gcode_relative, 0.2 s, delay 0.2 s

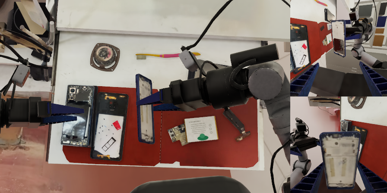R 326 -2 134, 3 90 -42, -5 -42 -90, 77. L 311 160 185, 0 -95 -32, -1 -32 95, 94. Camera 154 19 1080, 20 -2 -98, -9 -100 0

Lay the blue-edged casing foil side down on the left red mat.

T1 G91 G1 X-1.2 Y1.8 Z-5.6 A-4.7 B0.3 C-0.3 S60.1
T2 G91 G1 X1.0 Y20.0 Z2.4 A3.3 B0.0 C0.0 S94.5
